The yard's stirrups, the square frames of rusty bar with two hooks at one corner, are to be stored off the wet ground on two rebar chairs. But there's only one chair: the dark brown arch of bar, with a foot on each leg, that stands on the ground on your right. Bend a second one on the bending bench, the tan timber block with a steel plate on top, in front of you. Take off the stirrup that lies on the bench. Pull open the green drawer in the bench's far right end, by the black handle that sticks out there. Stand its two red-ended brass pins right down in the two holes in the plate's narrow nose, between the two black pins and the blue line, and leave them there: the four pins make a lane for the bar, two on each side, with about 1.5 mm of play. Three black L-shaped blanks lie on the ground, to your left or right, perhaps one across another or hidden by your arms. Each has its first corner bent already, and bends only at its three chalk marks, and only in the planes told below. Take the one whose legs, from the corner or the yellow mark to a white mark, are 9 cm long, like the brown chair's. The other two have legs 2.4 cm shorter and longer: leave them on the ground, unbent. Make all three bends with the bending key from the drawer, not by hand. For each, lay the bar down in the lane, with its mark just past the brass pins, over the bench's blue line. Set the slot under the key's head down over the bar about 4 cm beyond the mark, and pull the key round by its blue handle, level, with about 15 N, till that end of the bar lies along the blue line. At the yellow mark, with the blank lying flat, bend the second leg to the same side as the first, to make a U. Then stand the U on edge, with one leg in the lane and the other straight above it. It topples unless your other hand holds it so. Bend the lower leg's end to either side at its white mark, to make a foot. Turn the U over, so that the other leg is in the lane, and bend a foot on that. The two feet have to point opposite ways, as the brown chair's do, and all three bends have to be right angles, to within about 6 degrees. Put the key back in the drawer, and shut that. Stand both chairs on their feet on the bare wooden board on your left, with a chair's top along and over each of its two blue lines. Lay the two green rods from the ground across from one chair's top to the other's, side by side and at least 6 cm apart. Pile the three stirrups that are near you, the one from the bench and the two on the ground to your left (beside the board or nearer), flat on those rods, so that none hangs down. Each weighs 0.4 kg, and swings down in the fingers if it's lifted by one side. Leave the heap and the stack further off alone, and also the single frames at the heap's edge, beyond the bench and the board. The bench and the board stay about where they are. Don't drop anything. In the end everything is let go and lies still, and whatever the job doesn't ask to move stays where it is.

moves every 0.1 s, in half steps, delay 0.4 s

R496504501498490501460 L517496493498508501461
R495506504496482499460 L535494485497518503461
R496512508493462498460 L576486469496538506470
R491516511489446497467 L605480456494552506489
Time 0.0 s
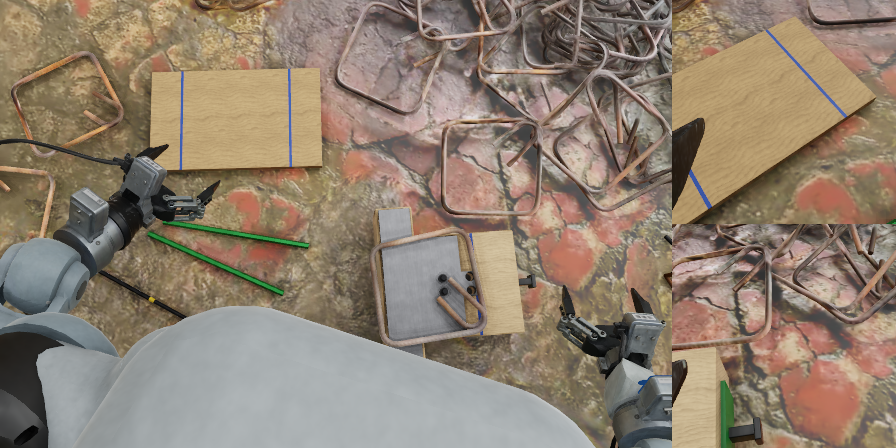C580 R600737269505557582600498496102e579651133 L447738319547560565583496444102e387657189

R497522511487438494478 L623472452494560508500
R493522511487434494489 L628472448495564510500
R494526508489434491500 L631474449497566509500
R497526511490434489500 L629480450499564511500
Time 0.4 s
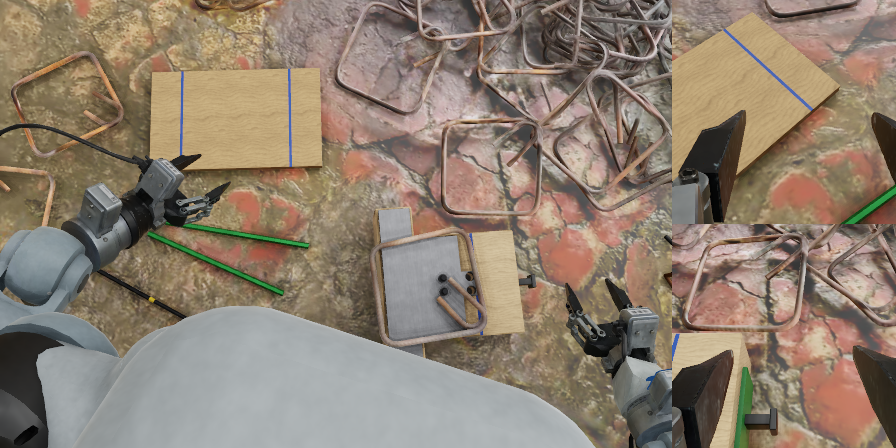C580 R597740271483561577597498522051e591648139 L460737312559564549567496426064e381655199

R495528510490434489500 L627490451501564510500
R498526513490434489500 L630496448501564510500
R496526514492436488500 L626508453501564510500
R496522520494436487500 L628512455503564510500
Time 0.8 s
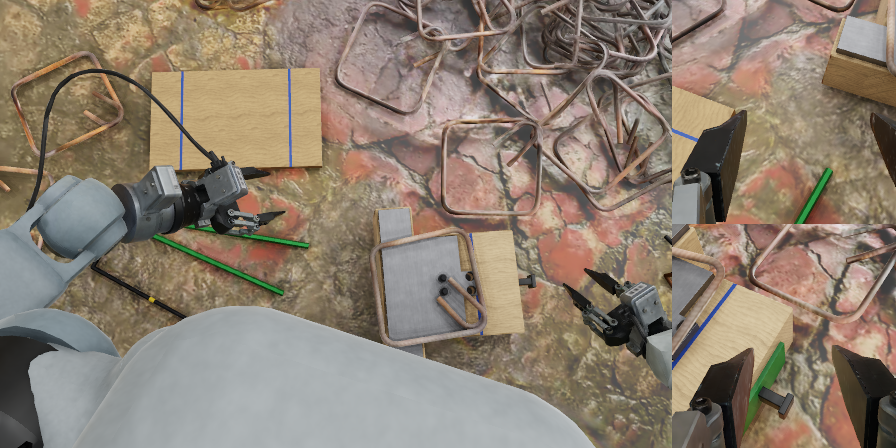C580 R593744273453568556575497566041e611647157 L485733300568571517528497404063e374658223

R492522520496438489500 L625524458504564511500
R492518521501442489500 L626528453504564511500
R494516514501452489500 L617534458506560511500
R495514512499460492500e512502570 L611536460507558508500
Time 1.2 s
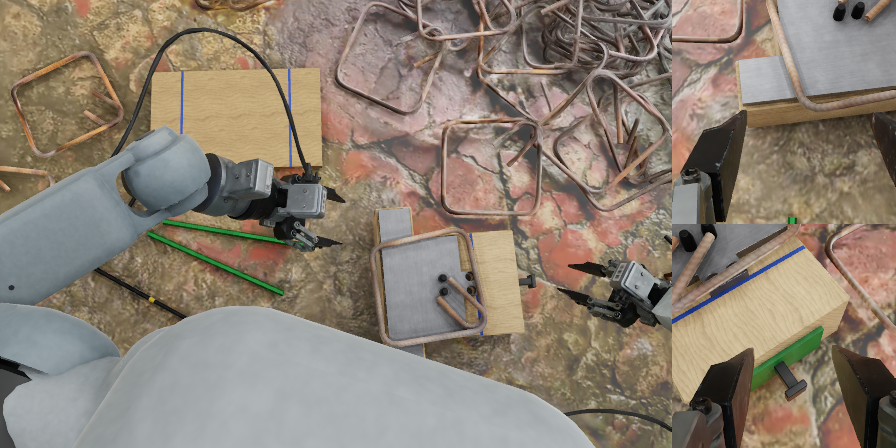C580 R591749274440575528540498591041e618653174 L507734289565576490488497401063e381669248

R497510509501474496500e518484551 L589532469506546506500
R501506504499484496500 L572528477506538506500
R504504499499492498500 L544522486504524505500e568490554
L529512493503514503500e542482545
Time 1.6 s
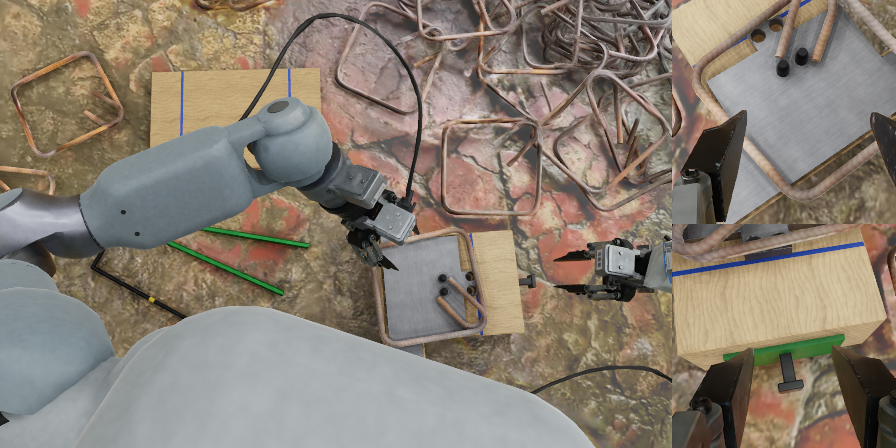C580 R589753277440580502499497600041e618662192 L534741277547581464441498419063e409682275

Re513480506 L507510502503506503500
Re513480506 L506502498
R506500498
hold
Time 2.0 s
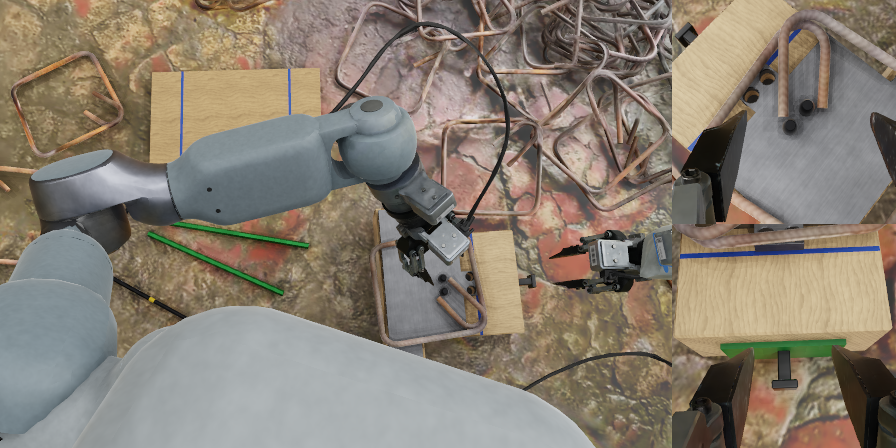C580 R589754278442581497492497600041e620660197 L544745273537583459427498431063e425683285

hold
hold
hold
hold
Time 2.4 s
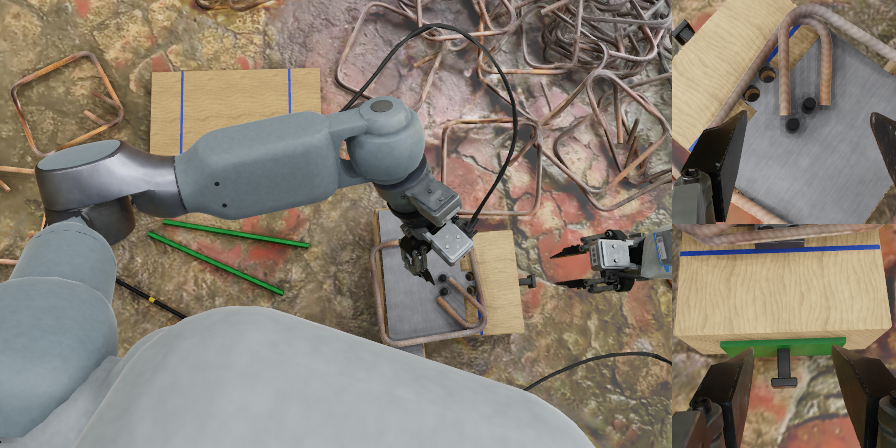C580 R589754278442581497491497600041e621659198 L544745273536584459427498432063e427682287

hold
hold
hold
R500512500501502491500 L504514494
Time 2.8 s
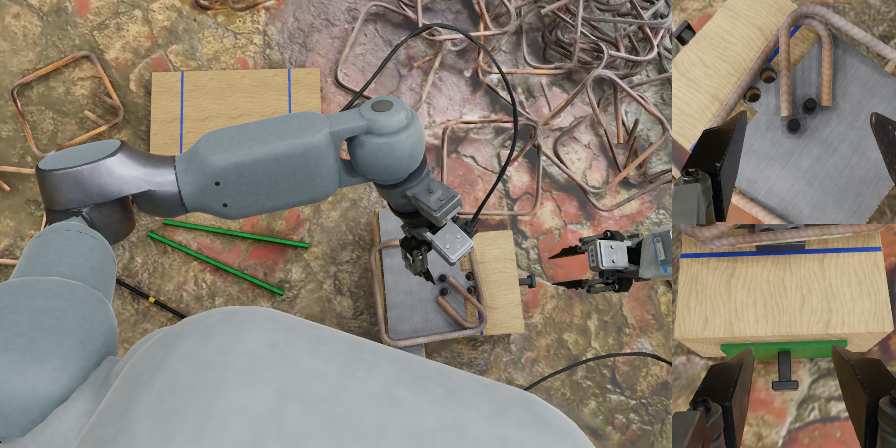C580 R589754278442581497491497600041e621659198 L544745273536584459427498432063e427682287

R502526499501500483500 L510530486
R497556490501498464500 L519566467500502500500
R497580490503500451500e498502494 L525592452e533522479
R485584486503496451500e490516501 L518598452497502503500e533522479
R489586487501496451500 L512588465
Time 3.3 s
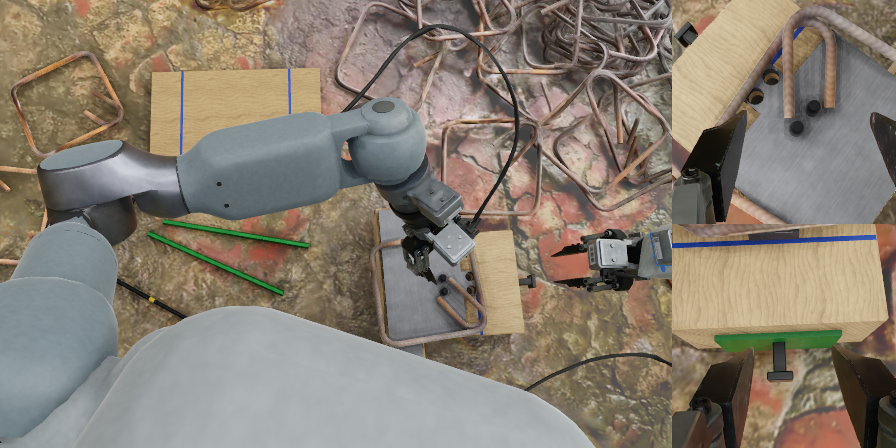C580 R590756278447585498492497600041e622658198 L546747272537584459427499432063e429683286

R481572493502498468500 L503568484
R474562492501498483500 L496552493
R492548494499500492500 L496532499
R490542495 L497520499
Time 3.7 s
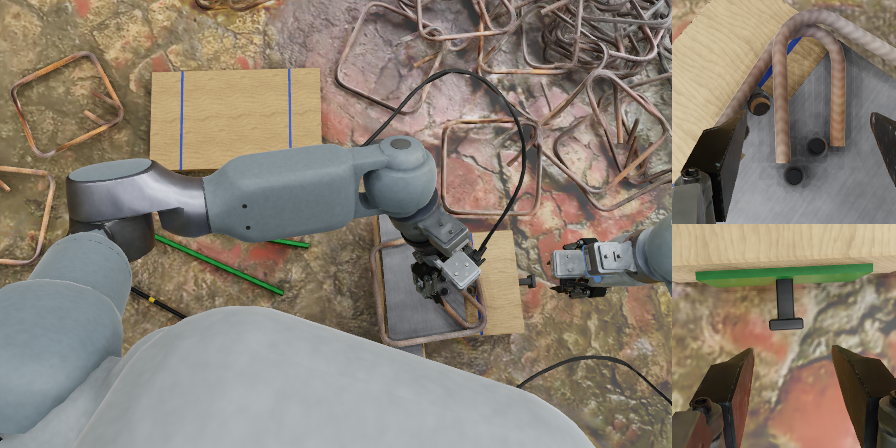C580 R593773277483599500491498600041e620661197 L551764265536583458425499433063e433687283

R498528494 L497510499
R496518495 L497508499
R495510497 L497506499500502500460
R495506497 L497504497500502500460
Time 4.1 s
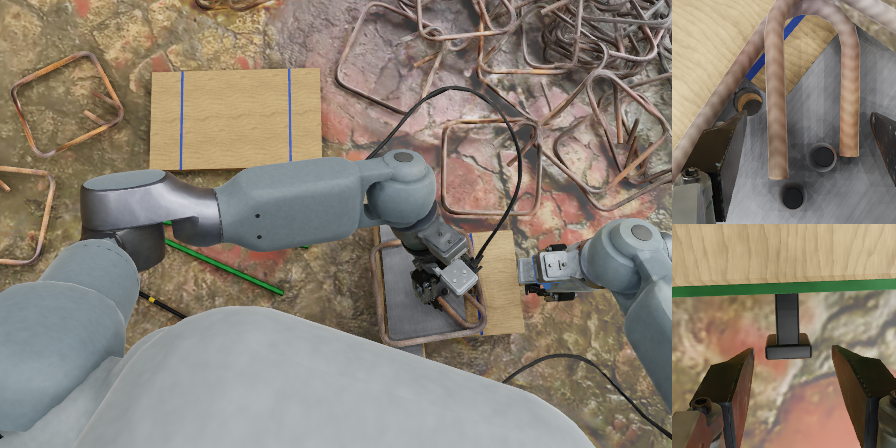C580 R590783277490600501490498600041e616666200 L551771264536583458426498433063e436689281

R495504497500500500460 L497502499501500502460
R497502497500500500460 L498502501501500502460
R497502497500500500471 L497502499500500500460
R496502499500500500477 L497502499500500500460
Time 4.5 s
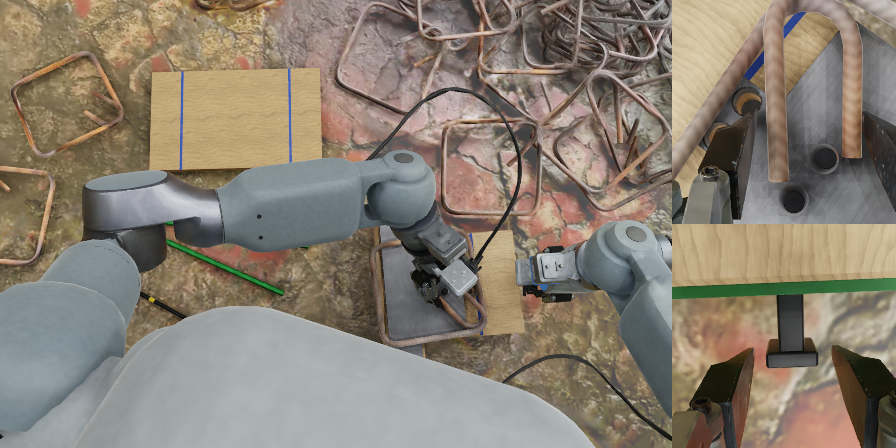C580 R589785277491600501491498600041e616667200 L551772264536583458425498434044e436689281

R496502499500500500476
R496502499500500500476
R496502499
R496502499
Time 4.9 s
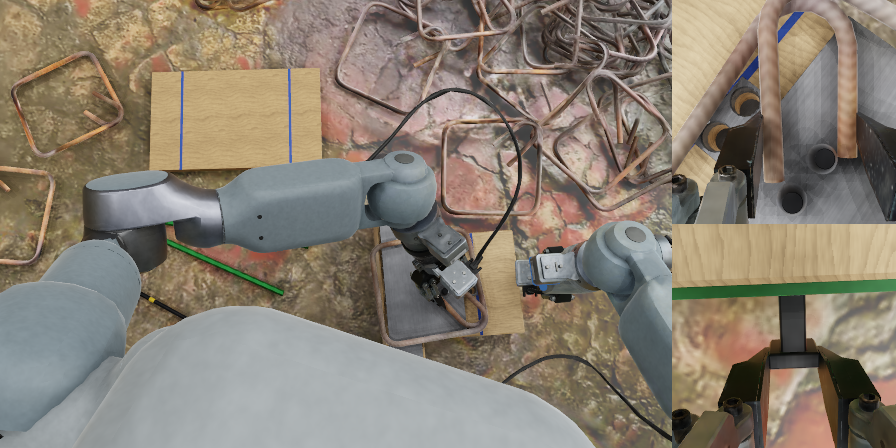C580 R590785276491600501491499600024e616667200 L551772264536583458425498434044e436689281

R496502499
R496502499
R496502499
R496502499
R496502499
R496502499
R496502499
R496502499
R496502499
R496502499
R513502500 L498484501
R530502501 L498468501
R564502504 L501450502
R592502506 L509438508
R606502508 L513446508
R603502507 L515458501
R603502507 L511476501
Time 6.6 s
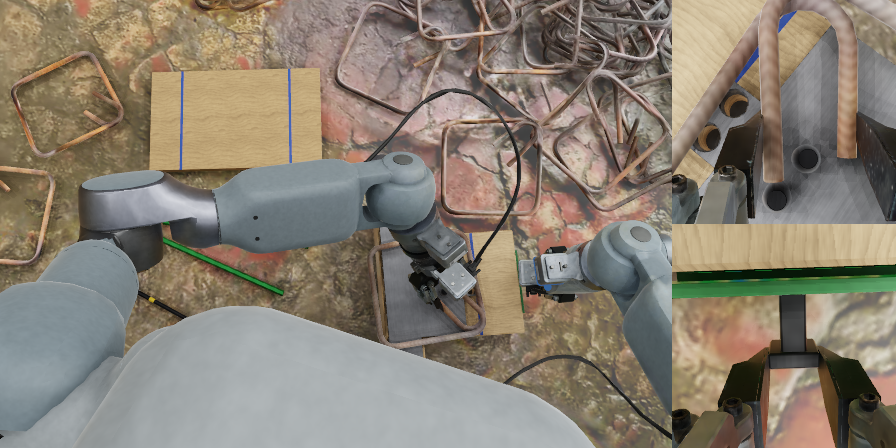C580 R592785277489599500490498599024e616667200 L549769263534584457425497433044e435688281

R603502507 L511482501
R601502507 L511484501
R599502506 L511486501
R588502505 L511486501
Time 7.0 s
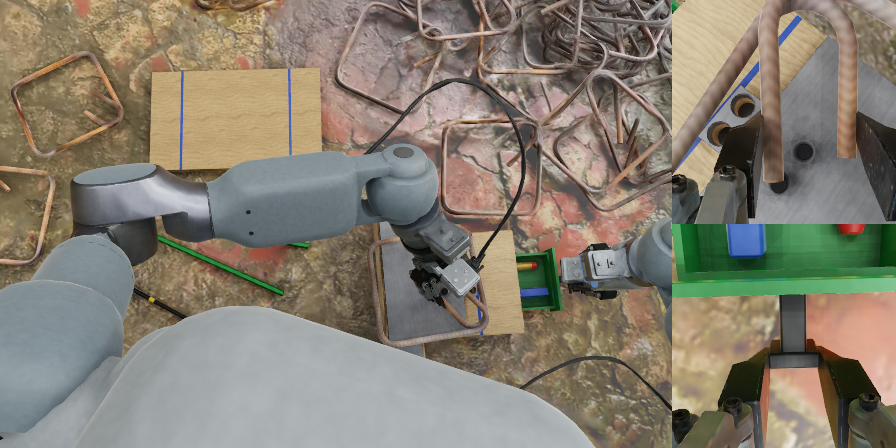C580 R612785278490599500489499599024e618664202 L549763263534584458426497433044e434687283

R580502506 L511486503
R556502503 L509488501
R538502500 L506494500
R517502501 L504496499
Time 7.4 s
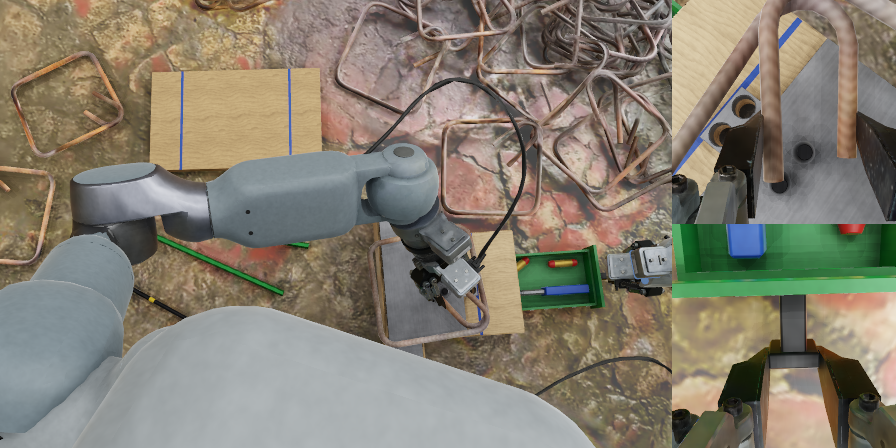C580 R630785279490599501489498599024e619663206 L550762263535584458426497433044e434687283

R506502500 Le499494509
Le499494509
L497504503
L496504501
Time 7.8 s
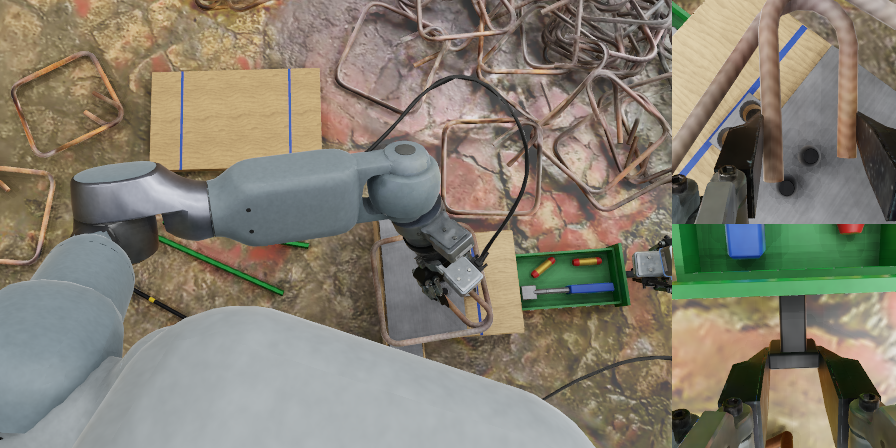C580 R638785280490600501490498600024e619663209 L551761264535584458425498433044e434687283

hold
hold
hold
hold
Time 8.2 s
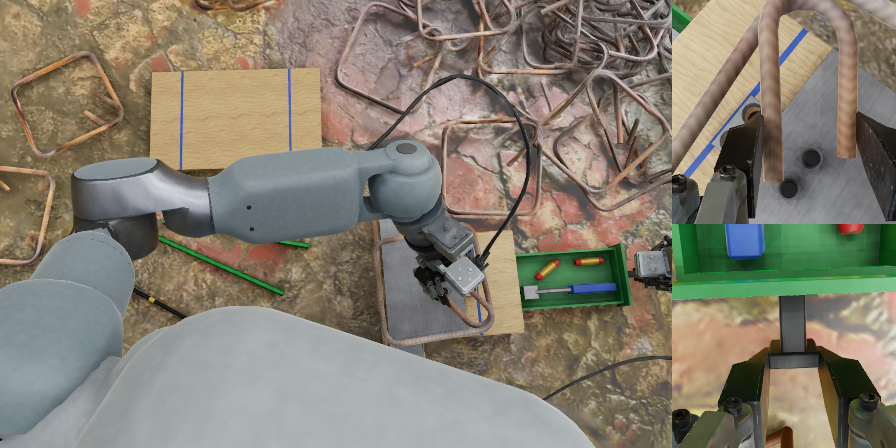C580 R638785280490600501490498600024e619663209 L551761264535584458425498434044e434686284

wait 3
R500502500500500500514 L456496527500482500490
R500502500500500500512 L410492552500466500490
R500502500500500500511 L380494564501458502490
L391484554500460500490
L394482551499460498490
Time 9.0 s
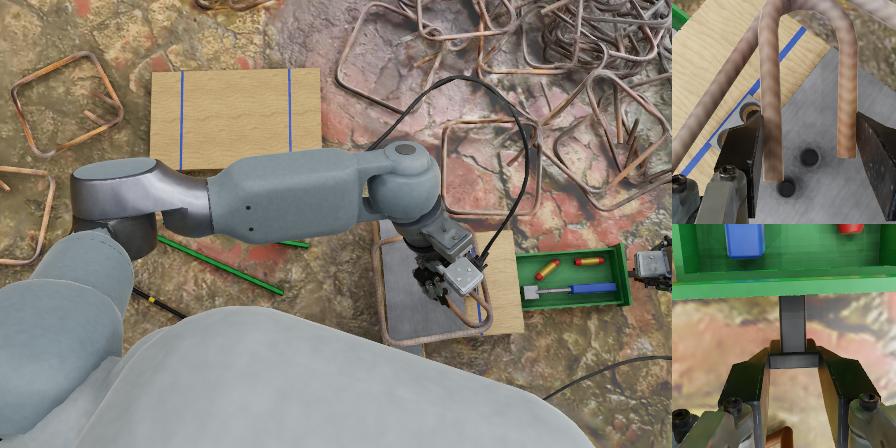C580 R638785280490600501490498600024e619663209 L549760265538583459428498430044e427685282

L391486558501458497490e389462429
R500484500 L388488557500458500490e398456426
R500468500 L390488556500458500490
R494444500500500500529 L389488559500458500490
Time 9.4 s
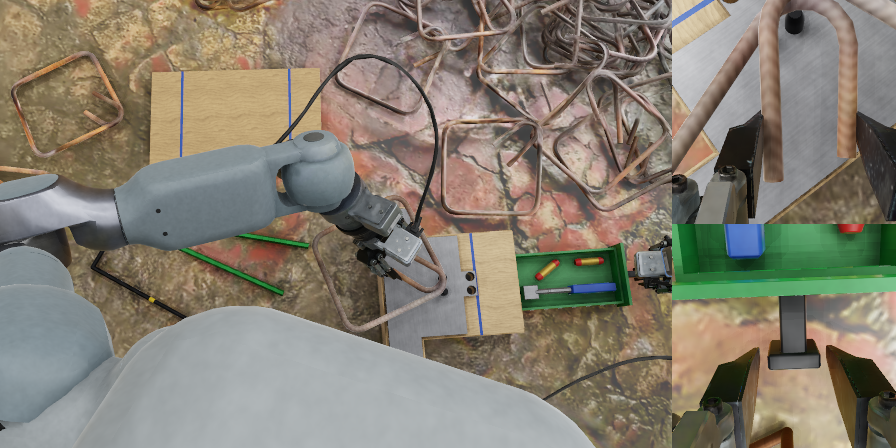C580 R638786280490600501490498600035e619662209 L525759279547584473453498412044e404679273

R481428500501500502529 L385492560500460500490
R446428501501498502520 L387494560500460500490
R418436499501498502505 L385498560501458502490
R392442497 L384500558501460502490
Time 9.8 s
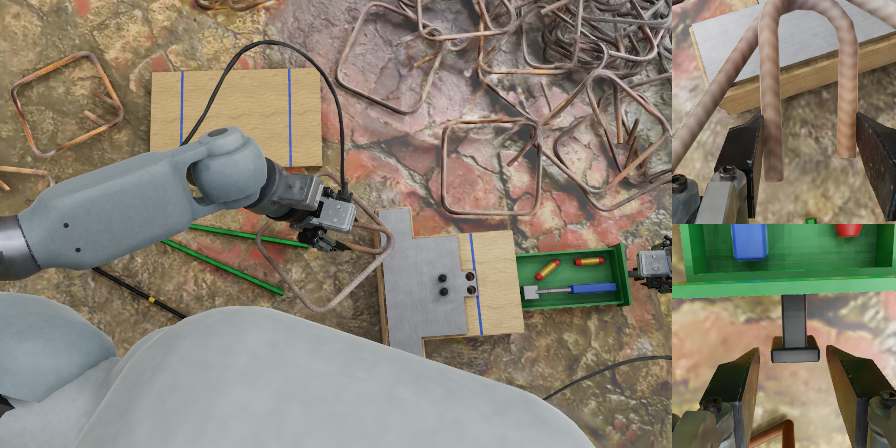C580 R638780279491600500491499600043e621660206 L503757292553584488482498402044e384669261

R391442495501498504500 L384502558501460502490
R396444496 L381508561499458503490e469450462
R400446496501498504500 L379512562499458503490e476460464
R419454497 L379514562501458502490
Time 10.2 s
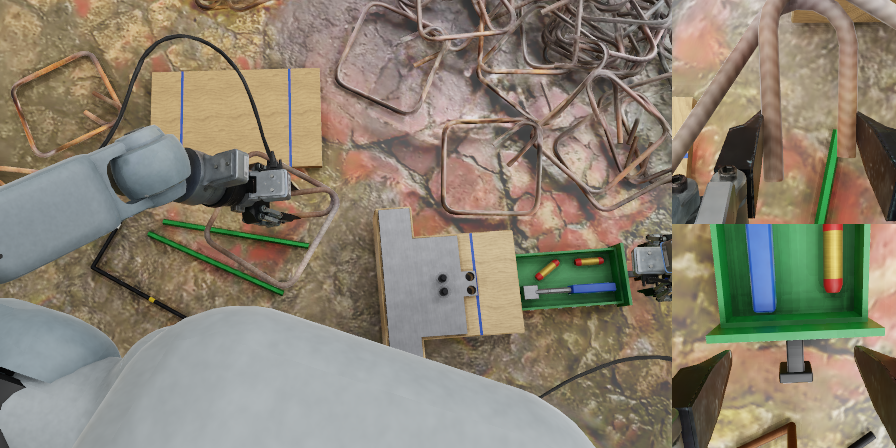C580 R627769279490599500491499600063e624654200 L484756304555584503508498400044e373657253

R434462496 L377516563501460502490
R457474497 L379518560499460503490
R470484497 L378520565501458504490
R489492497 L378522565501458504490
